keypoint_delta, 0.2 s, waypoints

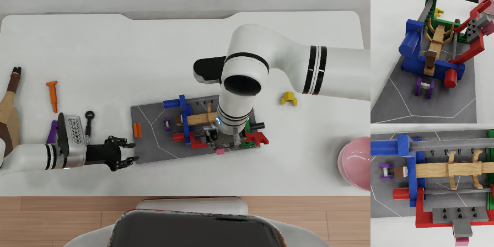R 78 670 99, 2 98 -18, 99 1 14, 33. L -160 770 92, 74 66 13, 30 -15 -94, 32. Camera 861, -2 98 22, 100 2 0

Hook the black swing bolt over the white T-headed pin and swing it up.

R499474502496500503505500504 L489488501486515495471525496
